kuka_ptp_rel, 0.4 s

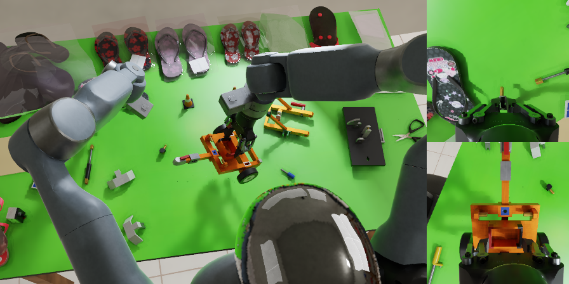R joints -117 -69 69 97 67 -17 -42, 440 -34 169, -7 25 -97, 97 26 0, 54. L joints 136 72 -61 -65 -15 9 50, 655 313 74, 27 37 -89, -81 59 1, 12. Camera -38 104 1206, 43 -8 -90, -18 -98 0

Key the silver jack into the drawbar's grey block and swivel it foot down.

R: GRIP(13.2)
L: PTP_REL {A1 -1.13, A2 -1.17, A3 -0.89, A4 -2.72, A5 0.77, A6 1.35, A7 0.45}
L: GRIP(0.0)
